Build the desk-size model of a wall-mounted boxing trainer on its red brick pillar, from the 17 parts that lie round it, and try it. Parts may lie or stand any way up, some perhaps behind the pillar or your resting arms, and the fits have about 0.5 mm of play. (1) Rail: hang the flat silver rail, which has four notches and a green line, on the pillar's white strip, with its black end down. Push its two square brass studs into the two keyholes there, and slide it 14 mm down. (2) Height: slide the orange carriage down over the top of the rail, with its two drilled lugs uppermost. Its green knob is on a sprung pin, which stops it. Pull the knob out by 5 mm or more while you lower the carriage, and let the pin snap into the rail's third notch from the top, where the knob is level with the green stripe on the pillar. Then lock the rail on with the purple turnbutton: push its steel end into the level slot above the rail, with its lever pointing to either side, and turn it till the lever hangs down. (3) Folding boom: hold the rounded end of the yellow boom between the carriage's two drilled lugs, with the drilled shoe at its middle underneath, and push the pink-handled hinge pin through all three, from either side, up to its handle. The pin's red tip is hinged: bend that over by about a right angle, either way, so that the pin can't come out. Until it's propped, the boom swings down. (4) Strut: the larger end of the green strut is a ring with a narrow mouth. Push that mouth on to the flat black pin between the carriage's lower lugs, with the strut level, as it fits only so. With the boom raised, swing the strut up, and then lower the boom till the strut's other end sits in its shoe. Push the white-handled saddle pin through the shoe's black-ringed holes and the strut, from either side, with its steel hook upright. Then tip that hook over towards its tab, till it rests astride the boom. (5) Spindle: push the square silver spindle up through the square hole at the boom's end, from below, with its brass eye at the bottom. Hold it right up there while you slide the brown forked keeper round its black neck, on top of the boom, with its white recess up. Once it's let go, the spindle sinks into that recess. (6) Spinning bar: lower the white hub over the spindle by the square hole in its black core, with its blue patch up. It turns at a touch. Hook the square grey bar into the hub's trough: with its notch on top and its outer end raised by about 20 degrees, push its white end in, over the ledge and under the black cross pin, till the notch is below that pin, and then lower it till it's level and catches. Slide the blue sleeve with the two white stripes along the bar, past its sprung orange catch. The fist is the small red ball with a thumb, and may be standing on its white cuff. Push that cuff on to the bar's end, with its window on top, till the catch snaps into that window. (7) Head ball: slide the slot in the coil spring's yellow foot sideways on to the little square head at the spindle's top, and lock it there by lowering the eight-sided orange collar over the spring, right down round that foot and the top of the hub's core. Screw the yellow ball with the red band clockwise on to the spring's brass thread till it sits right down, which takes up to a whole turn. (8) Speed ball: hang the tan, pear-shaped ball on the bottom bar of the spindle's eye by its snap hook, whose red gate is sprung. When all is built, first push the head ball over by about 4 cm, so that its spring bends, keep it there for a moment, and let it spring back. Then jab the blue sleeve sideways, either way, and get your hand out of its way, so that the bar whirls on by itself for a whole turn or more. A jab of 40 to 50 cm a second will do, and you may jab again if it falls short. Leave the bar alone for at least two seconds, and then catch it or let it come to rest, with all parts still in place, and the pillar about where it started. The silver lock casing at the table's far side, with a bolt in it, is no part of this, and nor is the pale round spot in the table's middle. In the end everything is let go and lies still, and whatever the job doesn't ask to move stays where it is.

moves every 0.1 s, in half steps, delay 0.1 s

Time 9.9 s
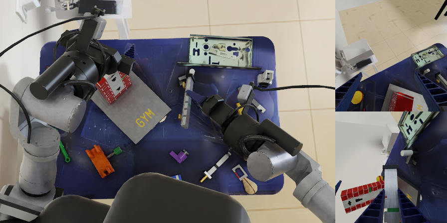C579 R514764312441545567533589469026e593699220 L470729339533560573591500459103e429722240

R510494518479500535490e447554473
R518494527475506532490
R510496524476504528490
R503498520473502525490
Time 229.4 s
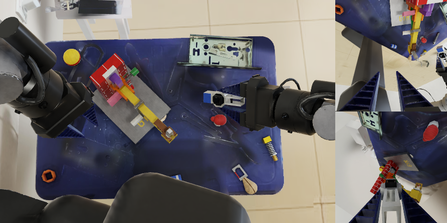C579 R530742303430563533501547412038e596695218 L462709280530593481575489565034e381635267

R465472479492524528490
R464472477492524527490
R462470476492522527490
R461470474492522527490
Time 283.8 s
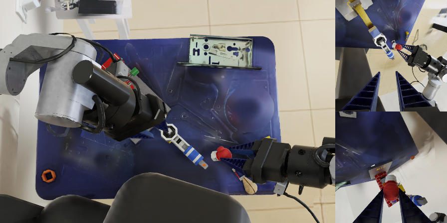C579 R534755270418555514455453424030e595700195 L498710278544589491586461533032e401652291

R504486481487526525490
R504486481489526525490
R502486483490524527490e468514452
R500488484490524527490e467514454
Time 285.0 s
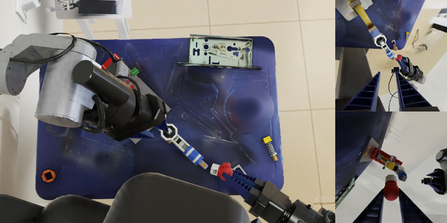C579 R533746259417513554464413466030e575703166 L498710278544589491586461533032e401652291

R501488487489526523490
R503490487487526524490
R503488487487526525490
R501488487487526524490
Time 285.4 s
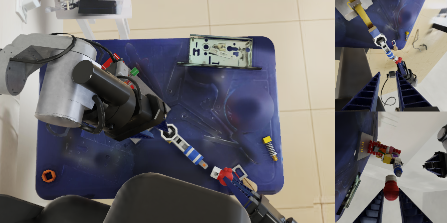C579 R533744257427504568476405480030e566702157 L498710278544589491586461533032e401652291

R501488487487524524490
R501488485487524524490
R499490486485526524490
R493492495489518517490
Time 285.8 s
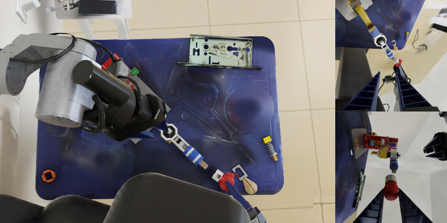C579 R534742254441500581491401494030e557698151 L498710278544589491586461533032e401652291

R489494505495508507490
R490494509499504504490
R489496507499504504490
R489498507497504505490
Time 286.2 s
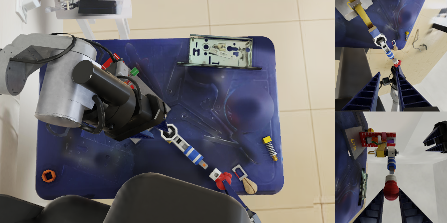C579 R532741255447500585497400498030e551697148 L498710278544589491586461533032e401652291

R491498504497504505490
R496498501
hold
hold
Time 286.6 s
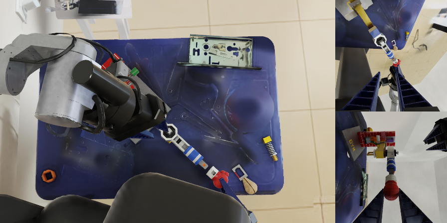C579 R530741256448500586500400499030e549696148 L498710278544589491586461533032e401652291

hold
R498498500
R496496501
R493498504
R491500506
R493500506
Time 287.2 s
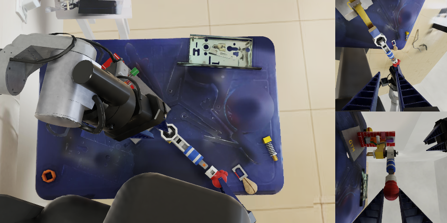C579 R529741256449500586500400499030e549696147 L498710278544589491586461533032e401652291

R495498505
R492498508
R490498510
R488498511
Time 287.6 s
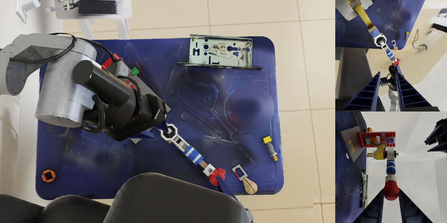C579 R528741258449500586500400500030e548697148 L498710278544589491586461533032e401652291

R492498508
R492498508
R490500510
R492500508
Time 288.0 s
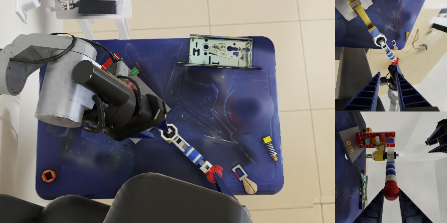C579 R526741259449500586500400499030e548698148 L498710278544589491586461533032e401652291

R495498503
R495498503e513500501
R495500503e513502501
R495500503
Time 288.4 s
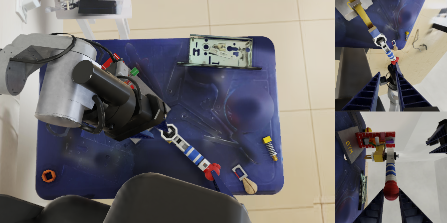C579 R525741260449500586500400499030e548698149 L498710278544589491586461533032e401652291

hold
hold
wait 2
R498500500502498500514
R498500500502498500510
